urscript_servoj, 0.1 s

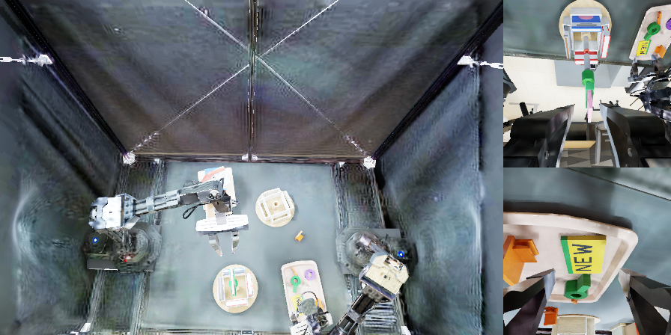R joints 56 24 15 -28 76 142, -231 -208 44, 54 17 -82, -30 95 0, 61. L joints 11 6 -21 -37 100 -97, -66 69 357, -58 -12 -81, 15 -99 4, 28. Camera -224 9 1256, 44 -1 -90, 1 -100 2
servoj([0.9847, 0.4145, 0.2618, -0.4818, 1.3185, 2.4869]) # right
rq_move(0) # right
servoj([0.1851, 0.1099, -0.3611, -0.6543, 1.7459, -1.6974]) # left
rq_move(136) # left

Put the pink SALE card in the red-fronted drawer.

servoj([0.1843, 0.1307, -0.3704, -0.7238, 1.7297, -1.7050]) # left
